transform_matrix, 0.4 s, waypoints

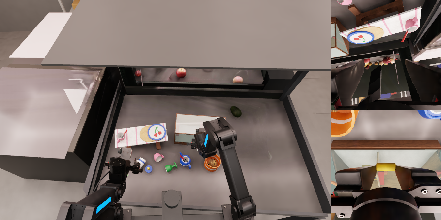R 424 -176 115, 58 -7 -81, 13 99 1, 38. L 261 225 314, 77 -4 -64, 18 97 15, 67. Camera -84 30 1219, 57 0 -82, -3 -100 -2
right matrix: -0.805 0.128 0.579 0.424 0.107 0.992 -0.070 -0.176 -0.584 0.006 -0.812 0.115; gripper: 0.038
left matrix: -0.614 0.178 0.769 0.261 0.229 0.972 -0.042 0.225 -0.756 0.151 -0.637 0.314; gripper: 0.067

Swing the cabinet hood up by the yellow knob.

right matrix: -0.775 0.136 0.617 0.431 0.106 0.991 -0.085 -0.179 -0.623 0.000 -0.782 0.238; gripper: 0.026
left matrix: -0.727 0.384 0.569 0.296 0.414 0.907 -0.084 0.208 -0.548 0.174 -0.818 0.228; gripper: 0.066
